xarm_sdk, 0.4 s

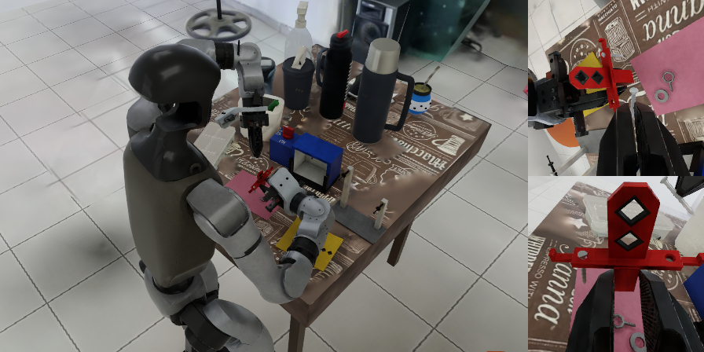R 210 7 96, -10 98 -18, 94 15 30, 14. L 222 58 151, -29 -48 -83, 23 80 -55, 2. Camera -240 -574 864, 43 56 -71, 79 -61 0
right.set_servo_cartesian([209.5, 7.3, 95.6, 121.3, -69.7, 156.2])
right.set_gripper_position(143)
left.set_servo_cartesian([221.8, 58.4, 150.6, -146.5, -7.0, 159.4])
left.set_gripper_position(16)

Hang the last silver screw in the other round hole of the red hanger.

right.set_servo_cartesian([209.7, 7.1, 95.4, 121.5, -69.7, 156.0])
right.set_gripper_position(0)
left.set_servo_cartesian([221.3, 46.6, 161.1, -140.6, -19.4, 173.8])
left.set_gripper_position(0)
